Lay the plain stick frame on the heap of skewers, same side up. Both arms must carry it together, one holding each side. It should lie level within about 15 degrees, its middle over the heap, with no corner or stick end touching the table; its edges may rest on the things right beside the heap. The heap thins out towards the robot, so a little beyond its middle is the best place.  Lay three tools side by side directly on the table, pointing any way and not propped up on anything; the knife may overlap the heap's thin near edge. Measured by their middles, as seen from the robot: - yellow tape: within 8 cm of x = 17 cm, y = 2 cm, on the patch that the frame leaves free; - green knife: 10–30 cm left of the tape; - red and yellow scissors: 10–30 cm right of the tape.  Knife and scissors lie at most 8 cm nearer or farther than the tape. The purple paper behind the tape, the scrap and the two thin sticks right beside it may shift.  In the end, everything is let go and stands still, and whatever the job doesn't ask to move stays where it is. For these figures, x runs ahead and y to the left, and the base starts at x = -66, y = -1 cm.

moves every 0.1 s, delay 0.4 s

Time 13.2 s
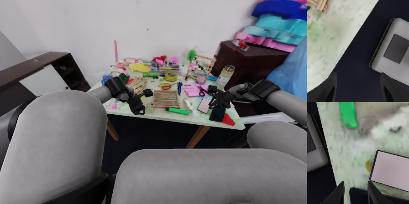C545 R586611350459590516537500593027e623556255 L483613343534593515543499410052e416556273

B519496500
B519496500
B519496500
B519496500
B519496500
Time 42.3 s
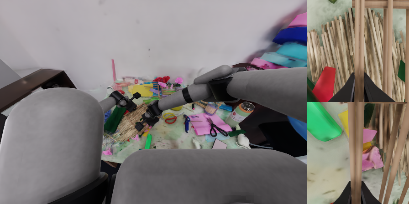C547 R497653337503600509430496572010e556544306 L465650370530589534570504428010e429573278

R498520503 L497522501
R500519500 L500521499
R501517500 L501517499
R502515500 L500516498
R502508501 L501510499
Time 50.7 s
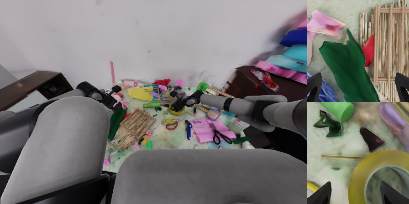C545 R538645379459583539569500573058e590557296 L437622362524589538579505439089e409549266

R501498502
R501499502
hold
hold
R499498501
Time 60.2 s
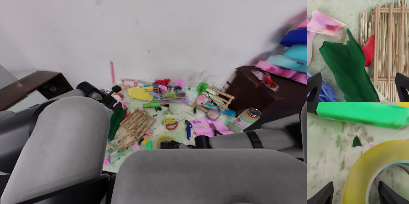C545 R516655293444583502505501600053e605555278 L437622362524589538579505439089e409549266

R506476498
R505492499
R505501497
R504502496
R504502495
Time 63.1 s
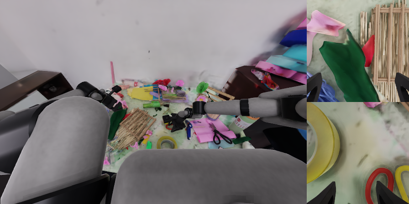C545 R527646331461591490478501597048e598544290 L437622362524589538579505439089e409549266

R499507515501497499500
R496503514501497500500
R495502511501497500500
R496503508501497500500
R496502508
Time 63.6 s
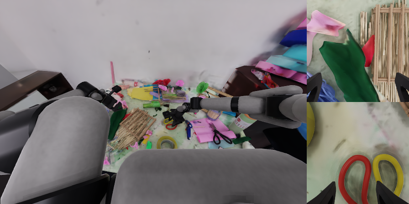C545 R530649344466594489470500595048e593548294 L437622362524589538579505439089e409549266

R496502508501498500500
R496502508501498500500
R495501507501497500500
R495500504
R495499502
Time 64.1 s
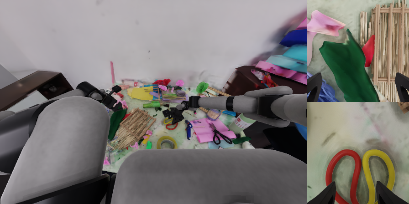C545 R531651348468594489467500594048e590550296 L437622362524589538579505439089e409549266

R495499502
R495499502
R495499502
R497498501
hold
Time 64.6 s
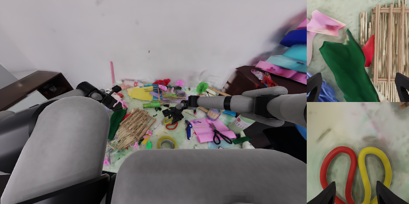C545 R531652350470595488465500594048e588550297 L437622362524589538579505439089e409549266

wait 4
R498506499
R496513497
R496517497
R496516498
R498514502
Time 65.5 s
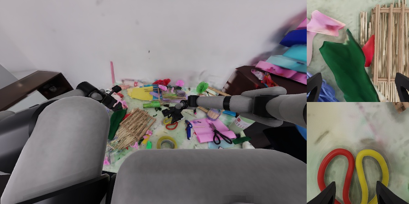C545 R530652351469594489464500593048e588551297 L437622362524589538579505439089e409549266

R498514503
R498508502
R498503501
R498499502501500501460
R498498503501500501460
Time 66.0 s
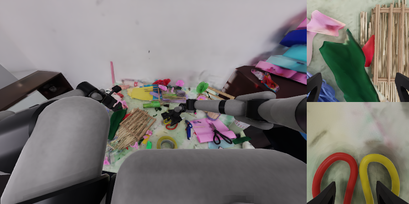C545 R530659349470594487464501593048e585556298 L437622362524589538579505439089e409549266

R499499503501501500466
R500499502500501500471
R499499502500500500471
R500499501500500500471
R500484500
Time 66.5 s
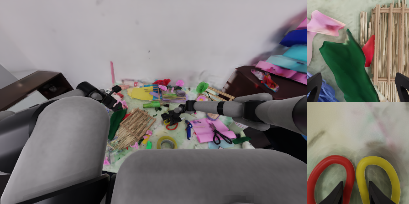C545 R529661349469594487463501593030e585557298 L437622362524589538579505439089e409549266

R500468500
R501452501
R507446503
R508445501
R507447499
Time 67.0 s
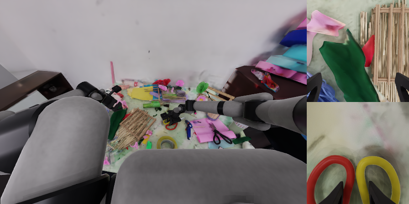C545 R528660349468594487464501593030e585557298 L437622362524589538579505439089e409549266

R506468499
R505489500e506495496
R504501497e504502497
R503503495
R503500497
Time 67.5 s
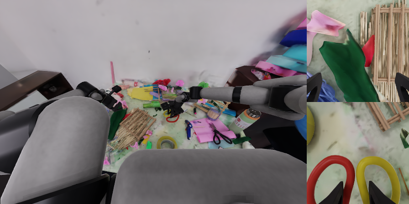C545 R527633350467594488463499593030e592541296 L437622362524589538579505439089e409549266

R503499498
R502500498
hold
hold
hold
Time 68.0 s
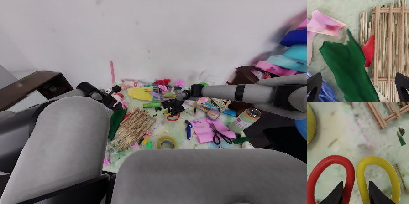C545 R528632350468594488464500593030e594539295 L437622362524589538579505439089e409549266

R506499486500504500490
R512499473500508500490
R512501477500506500490
R514500481501507500490
R512496479502509501490
R514498467500509501490
R514500478500507500490
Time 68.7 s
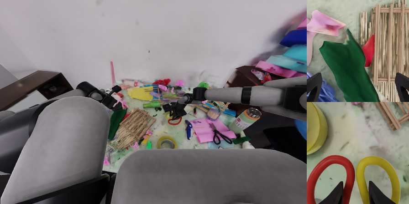C545 R530633342468594487468502595030e597538292 L437622362524589538579505439089e409549266

R513498481501507500490
R513497476502508500490
R514499466500509500490
R513500478500508499490
R512499481501508500490
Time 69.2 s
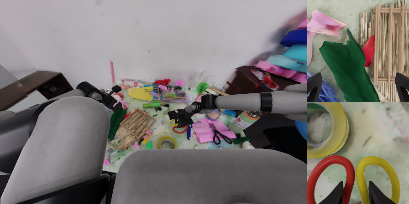C545 R536633330467594492480501598030e605533284 L437622362524589538579505439089e409549266

R513498474501508501490
R516500464499509500490
R514500478500508499490
R510507482501509500490
R510515477501512501490
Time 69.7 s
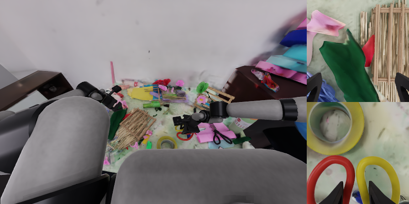C545 R541632319466594497491500600030e609529276 L437622362524589538579505439089e409549266

R510517473498510501490
R506525483498509500490
R501531498501509500490
R500532500501508500490
R497531497499506501490
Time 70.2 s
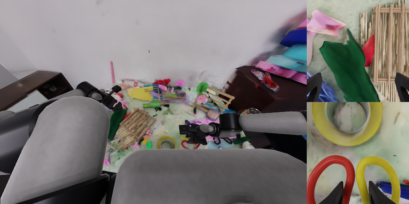C545 R547636305466594503507500600030e613528268 L437622362524589538579505439089e409549266

R497532502500505501490
R497529503e497528504
R495524499e498524502
R496519499
R498518500
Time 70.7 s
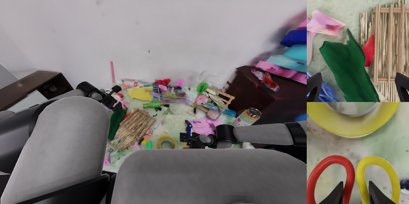C545 R550650302468595506520500598030e613537270 L437622362524589538579505439089e409549266

R496509504
R496502505
R497499504502500501517
R498499504502500501517
R498499504502500500515
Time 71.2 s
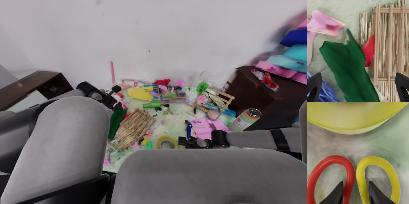C545 R550661301468595505521502598030e612546271 L437622362524589538579505439089e409549266

R498499504
R498500502
R499500502
hold
R501489500
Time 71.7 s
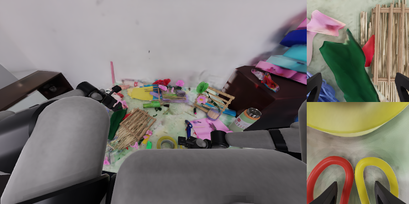C545 R549661301467594506521501598044e611547271 L437622362524589538579505439089e409549266

R500477500
R500462499
R505455500
R505453498499500499540
R505455498498500500540
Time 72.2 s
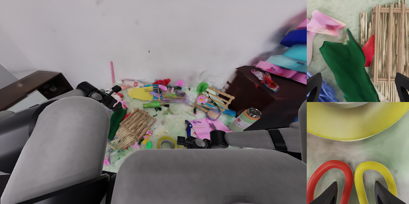C545 R548659302466594507521500598044e611546271 L437622362524589538579505439089e409549266

R504473497498501500532
R505491497499501499513
R503500495498501499505
R501501494
R501500496
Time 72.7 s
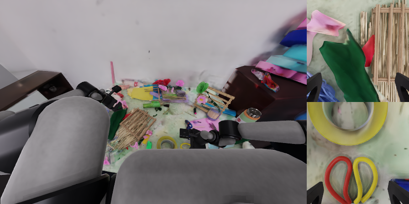C545 R547638303466594508520499598081e614532266 L437622362524589538579505439089e409549266

R501500496
R501500497
R501500497
R501500498
hold
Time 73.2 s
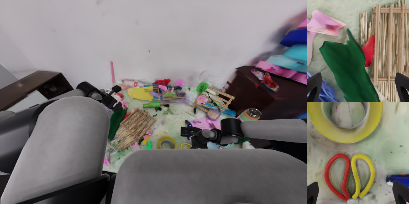C545 R548637303467594508521499598088e614529265 L437622362524589538579505439089e409549266

hold
hold
hold
hold
hold
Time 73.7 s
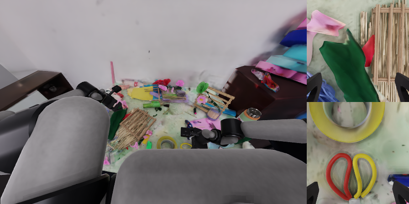C545 R548637302467594508521500598088e614529265 L437622362524589538579505439089e409549266

hold
hold
hold
hold
hold
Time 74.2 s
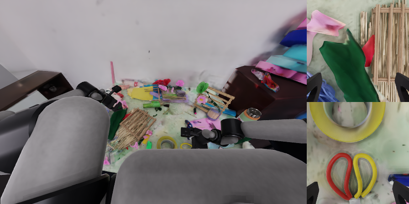C545 R548637302467594507521500598088e614529265 L437622362524589538579505439089e409549266

hold
hold
hold
hold
hold
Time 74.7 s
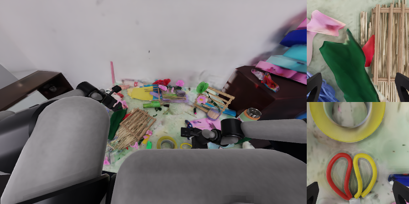C545 R548637302467594507521500598088e614529265 L437622362524589538579505439089e409549266

done
